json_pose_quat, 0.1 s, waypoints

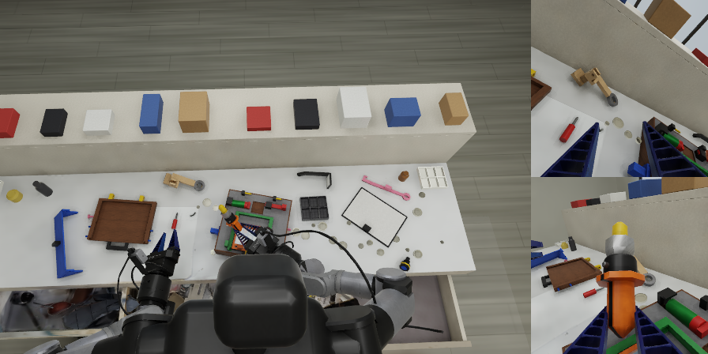R 369 44 144, 62 78 -5, 77 -62 -11, 26. L 347 269 175, 98 -7 -18, 4 -83 56, 46. Camera -1 -26 1341, 42 -2 -91, -4 -100 1
{"right": {"position": [0.369, 0.044, 0.144], "rotation": [0.334, -0.668, -0.276, -0.605], "gripper": 0.026}, "left": {"position": [0.347, 0.269, 0.175], "rotation": [0.214, 0.742, 0.201, 0.603], "gripper": 0.046}}

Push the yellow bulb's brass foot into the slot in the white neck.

{"right": {"rotation": [0.328, -0.669, -0.281, -0.604], "gripper": 0.000}, "left": {"position": [0.350, 0.270, 0.176], "rotation": [0.220, 0.742, 0.244, 0.584], "gripper": 0.047}}
